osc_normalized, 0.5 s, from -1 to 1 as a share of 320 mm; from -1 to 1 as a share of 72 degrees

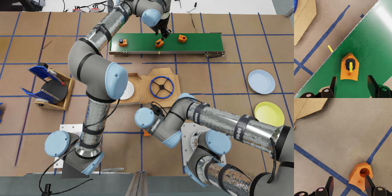R 99 -40 88, 2 -5 -100, -80 -60 1, 52. L 654 -130 164, 0 0 -100, 74 68 0, 52. Camera -30 -29 987, 31 -1 -95, -1 -100 1

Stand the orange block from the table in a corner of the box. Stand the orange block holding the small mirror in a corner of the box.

[-0.043, -0.002, -0.003, 0.026, -0.003, -0.278, -0.18, -0.002, 0.002, 0.001, 0.000, -0.002, 0.007, -0.19]
